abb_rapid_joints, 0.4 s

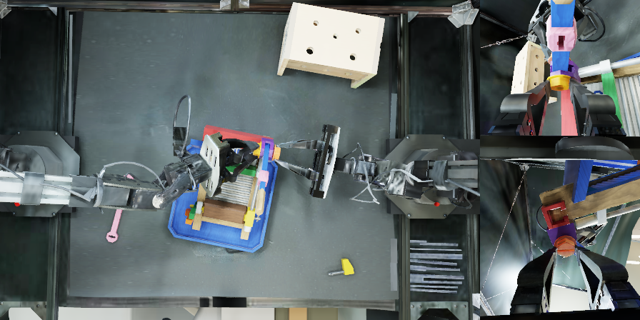R joints -2 7 72 9 -80 172, 44 -98 160, 18 98 0, -98 18 -11, 24. L joints -6 8 31 -77 -32 -61, 49 -41 161, 41 -80 -44, -61 12 -79, 23. Camera -4 -1 859, 5 -2 -100, 1 -100 2
T_ROB_R: MoveAbsJ [-1.8,6.9,71.5,9.0,-79.8,172.0], vmax, fine, tool0;
T_ROB_R: g_MoveTo 23.8;
T_ROB_L: MoveAbsJ [-6.4,8.3,30.6,-76.8,-31.9,-61.1], vmax, fine, tool0;
T_ROB_L: g_MoveTo 22.7;

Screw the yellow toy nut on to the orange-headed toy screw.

T_ROB_R: MoveAbsJ [-1.5,7.0,71.3,9.3,-79.7,172.0], vmax, fine, tool0;
T_ROB_R: g_MoveTo 42.4;
T_ROB_L: MoveAbsJ [-6.1,8.7,30.1,-76.5,-31.3,-61.5], vmax, fine, tool0;
T_ROB_L: g_MoveTo 0.0;
